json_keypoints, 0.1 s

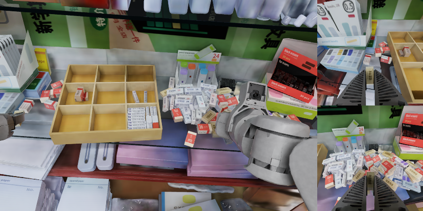R 630 -289 77, 70 -21 -68, -30 -95 -1, 19. L 680 297 64, 73 2 -68, 2 -100 -1, 22. Camera 241 -21 568, 67 -11 -74, -11 -99 6
{"right": {"points": [545.8, -263.0, 158.6, 635.8, -270.0, 77.1, 624.0, -307.1, 76.5]}, "left": {"points": [591.8, 294.5, 144.9, 680.5, 276.3, 63.4, 679.5, 318.5, 63.8]}}

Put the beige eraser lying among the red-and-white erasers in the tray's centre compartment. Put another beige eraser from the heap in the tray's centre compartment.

{"right": {"points": [544.8, -261.7, 168.9, 634.0, -271.2, 87.4, 623.7, -303.4, 86.9]}, "left": {"points": [588.0, 291.3, 152.9, 676.4, 273.5, 71.4, 675.7, 311.3, 71.2]}}
